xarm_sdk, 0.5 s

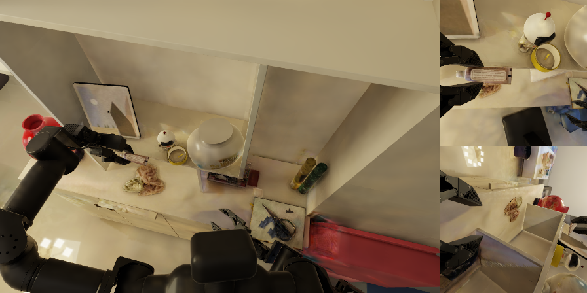R 286 5 155, 64 68 -36, 77 -54 33, 59. L 479 354 358, 14 -33 -93, -95 22 -23, 30. Camera 12 -1 1268, 49 -1 -87, -2 -100 0
right.set_servo_cartesian([286.2, 5.0, 155.5, 137.5, -60.5, 93.4])
right.set_gripper_position(487)
left.set_servo_cartesian([478.9, 353.7, 358.3, -166.4, -16.4, -106.9])
left.set_gripper_position(251)

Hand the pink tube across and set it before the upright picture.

right.set_servo_cartesian([280.6, -4.4, 155.8, 137.6, -60.2, 93.2])
right.set_gripper_position(494)
left.set_servo_cartesian([519.2, 398.0, 369.8, -167.9, -18.4, -102.3])
left.set_gripper_position(136)
